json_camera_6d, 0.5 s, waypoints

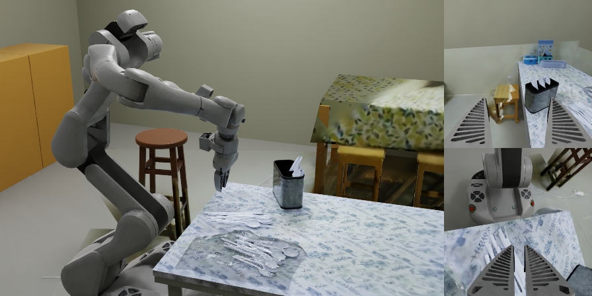R -3 137 1847, -7 76 65, 50 -53 68, 20. L 64 -97 2112, 88 42 -21, -36 31 -88, 119. Camera 873, 0 -94 -34
{"right": {"position": [-0.003, 0.137, 1.847], "rotation": [-0.862, -0.375, 0.340, 0.501, -0.535, 0.681], "gripper": 0.020}, "left": {"position": [0.064, -0.097, 2.112], "rotation": [0.305, -0.851, -0.428, -0.361, 0.313, -0.879], "gripper": 0.119}}

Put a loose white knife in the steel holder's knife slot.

{"right": {"position": [-0.064, 0.194, 1.866], "rotation": [-0.998, -0.022, 0.061, 0.064, -0.340, 0.938], "gripper": 0.020}, "left": {"position": [0.064, -0.097, 2.112], "rotation": [0.305, -0.851, -0.428, -0.361, 0.313, -0.879], "gripper": 0.119}}
